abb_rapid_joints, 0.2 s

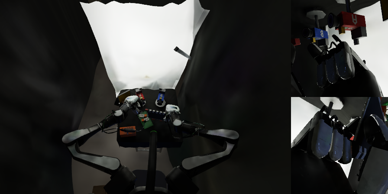R joints -19 -52 31 -83 -55 51, 388 -112 121, 9 64 -76, -98 20 6, 3, tips 34 84 62, 34 56 67, 21 72 4, 37 72 -9, 51 70 -22. L joints 9 -48 41 76 31 -54, 420 63 187, -11 -86 -50, 99 -12 0, 28, tips 27 -100 82, 26 -45 83, 14 -73 20, 29 -74 7, 44 -78 -6. Camera -118 18 1182, 54 2 -84, 1 -100 -1
T_ROB_R: MoveAbsJ [-19.4,-52.0,31.4,-83.3,-55.2,51.3], vmax, fine, tool0;
T_ROB_R: g_MoveTo 3.5;
T_ROB_R: Set_thumb [34.3,83.7,61.6];
T_ROB_R: Set_index [34.2,56.5,66.7];
T_ROB_R: Set_middle [20.5,71.5,4.3];
T_ROB_R: Set_ring [37.2,71.7,-9.2];
T_ROB_R: Set_little [51.5,70.3,-22.4];
T_ROB_L: MoveAbsJ [8.7,-47.9,40.7,76.5,31.2,-54.3], vmax, fine, tool0;
T_ROB_L: g_MoveTo 28.4;
T_ROB_L: Set_thumb [27.1,-99.7,81.5];
T_ROB_L: Set_index [26.5,-45.2,83.2];
T_ROB_L: Set_middle [13.8,-73.0,20.4];
T_ROB_L: Set_ring [29.3,-73.6,7.5];
T_ROB_L: Set_little [44.1,-77.8,-5.6];

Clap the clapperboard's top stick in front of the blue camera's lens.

T_ROB_R: g_MoveTo 0.0;
T_ROB_R: Set_thumb [34.3,84.3,61.8];
T_ROB_R: Set_index [34.2,56.0,66.9];
T_ROB_R: Set_middle [20.5,71.5,4.2];
T_ROB_L: MoveAbsJ [8.5,-49.9,43.3,75.3,28.6,-52.1], vmax, fine, tool0;
T_ROB_L: g_MoveTo 34.2;
T_ROB_L: Set_thumb [27.2,-99.6,81.5];
T_ROB_L: Set_index [26.4,-45.9,82.9];
